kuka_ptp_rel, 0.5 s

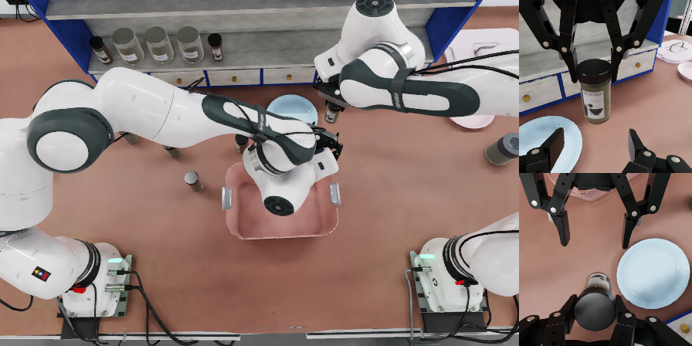R joints 33 1 5 -125 -1 127 -114, 426 -196 229, 1 -1 -100, 47 88 -1, 45. L joints -28 43 -49 -106 121 123 -121, 361 -166 187, 77 -44 -46, -49 -87 0, 72. Camera -88 27 1045, 35 0 -94, -1 -100 -1

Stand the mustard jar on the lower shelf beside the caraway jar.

R: PTP_REL {A1 0.37, A2 0.09, A3 -0.37, A4 0.08, A5 -0.36, A6 -0.04, A7 0.25}
R: GRIP(5.6)
L: PTP_REL {A1 0.34, A2 0.15, A3 -0.37, A4 -0.09, A5 0.15, A6 -0.21, A7 0.09}
L: GRIP(71.6)
